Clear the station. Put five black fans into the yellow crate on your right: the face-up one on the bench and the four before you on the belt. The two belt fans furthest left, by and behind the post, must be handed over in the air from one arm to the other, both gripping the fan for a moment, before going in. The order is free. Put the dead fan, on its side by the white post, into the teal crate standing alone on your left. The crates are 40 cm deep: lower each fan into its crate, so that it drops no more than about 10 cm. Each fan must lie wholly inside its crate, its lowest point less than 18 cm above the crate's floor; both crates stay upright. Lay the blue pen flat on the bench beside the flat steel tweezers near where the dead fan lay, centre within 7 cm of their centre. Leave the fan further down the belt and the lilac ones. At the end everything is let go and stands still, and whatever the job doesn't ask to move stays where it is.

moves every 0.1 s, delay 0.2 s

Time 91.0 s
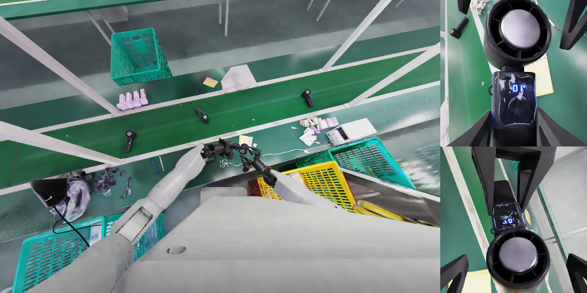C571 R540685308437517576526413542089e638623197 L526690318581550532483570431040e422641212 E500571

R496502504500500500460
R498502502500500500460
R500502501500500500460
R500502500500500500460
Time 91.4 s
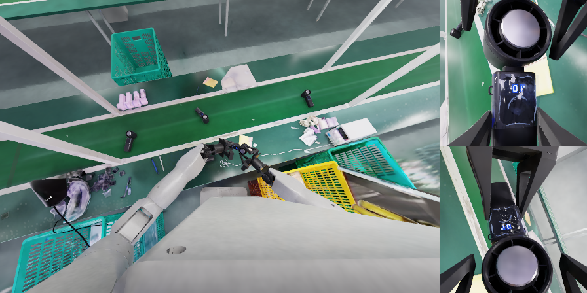C571 R538685310437517576526413542066e637625198 L526690317581550532483570431040e422641212 E500571

R500502500500500500460
R500502500500500500460
R500502500500500500460
hold
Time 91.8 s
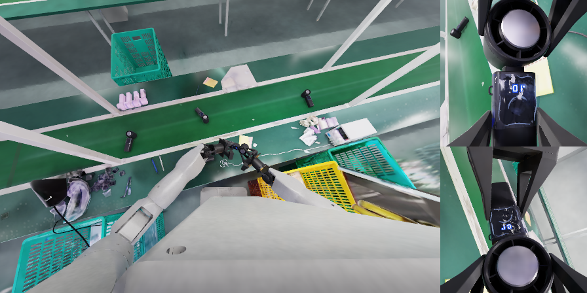C571 R538685310437517576526413542054e637625198 L526690318581550532484570431040e422641212 E500571

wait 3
L500501499500500501523
L499501500500500501523
L500501500500500500522
L498504500499500501505
R498496501 L499504499
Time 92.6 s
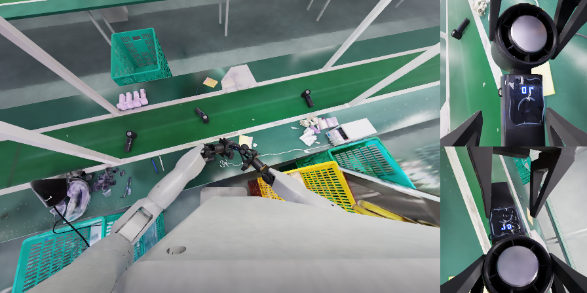C571 R539688310437520575524413543054e637625198 L526689318581549532484571431059e422641212 E500571

R498497501 L499503499
R498497500 L499503499
R507496490 L489497495
R516494480 L479491492
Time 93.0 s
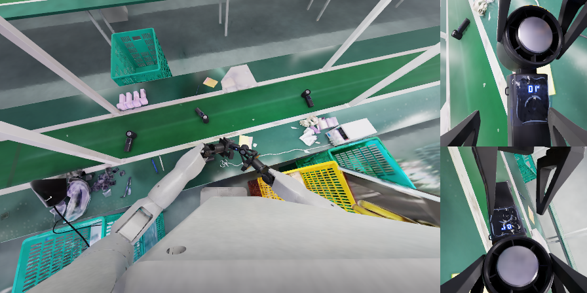C571 R539688310437520575524413543054e637624197 L526688318581549531484571431061e421641212 E500571

R526496473500501501490 L470488491
R534504470498503500490 L464491491500498501500
R533505472498504501490 L466491491
R529504480498506504490 L465496496500494502500
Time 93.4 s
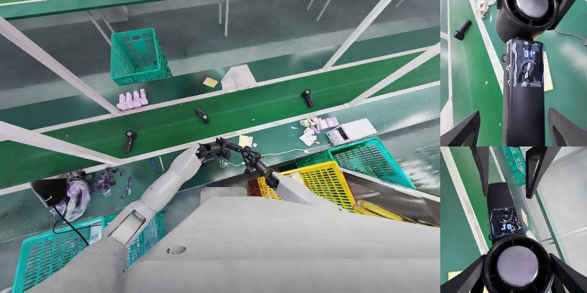C571 R544683304437516576527413541054e642620194 L520684316581549531484571431061e416638209 E500571

R526505489497509506490 L463500502500491503500
R526505496498511507490 L462503505500489504500
R524505497498511507490 L462505506500489504500
R522508496498511508490 L463507508500488504500
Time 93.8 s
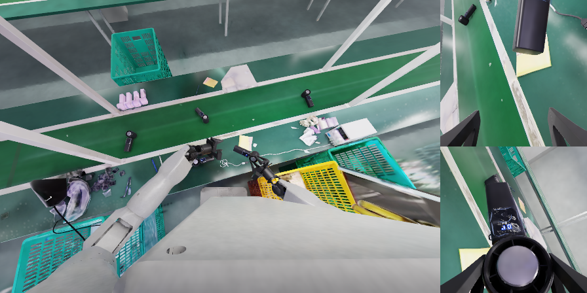C571 R554683297444513582537416539054e646614188 L506681316577551539488571430061e408634203 E500571

R520507496498511508490 L464508509500488504500
R520508496498511507490 L465507509500488503500
R521507496497511507490 L464507509500488503500
R521507497498511507490 L464507509500488504500
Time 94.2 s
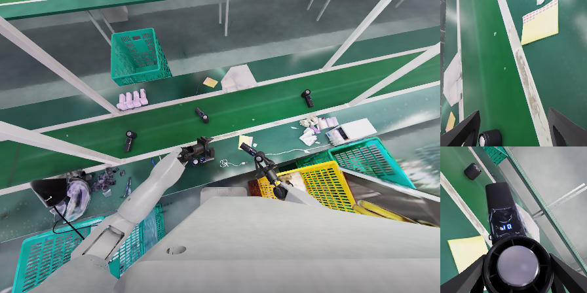C571 R563683297455508589552422533054e645614184 L492683320567554551497571429061e404631198 E500571

R521507497498510508490 L464508508500488504500
R520507496498510508490e487506479 L463507508500488504500
R521506496498511508490e485506477 L462507509500488504500
R521507494497512508490 L462508509500488503500
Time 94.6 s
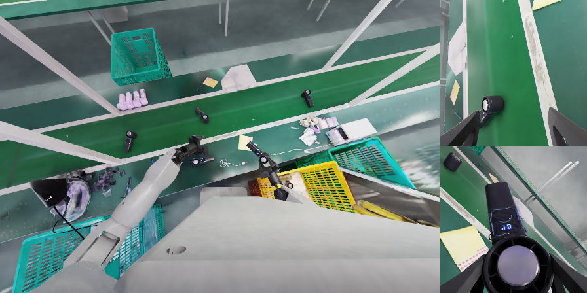C571 R571683297468505595565429526054e643614179 L478684325555556562506571430061e403630195 E500571

R517511490496510508490 L462507509500488503500
R519508493498510507490e484505478 L462507508499488503500e496497495
R514505497499507504490e483506480 L476507503499492502500
R513507495498507505490 L476506503499493502500
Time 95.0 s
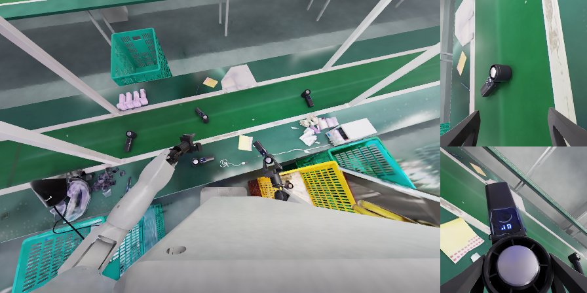C571 R578684296482504598576438517054e638615172 L464685329542558570514572432061e402629192 E500571

R513509492497508507490 L469506506500490503500
R520508492497510508490e482504479 L460507509500488503500
R515505496499507505490e482505481 L475506504500492502500
R512506494498507505490 L477507502499493501500
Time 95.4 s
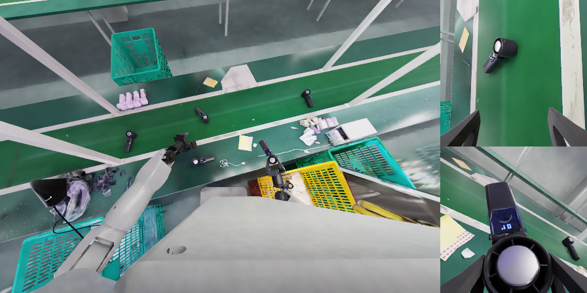C571 R585684296493504600583444508054e633616167 L452686332531559575519573434061e401628191 E500571

R512508491497508507490 L471507504499491501500
R520506493498510508490e482504483 L463507505499489501500
R514504496499507504490e483504485 L474505504500492501500
R511507493498507505490 L476506502499493501500
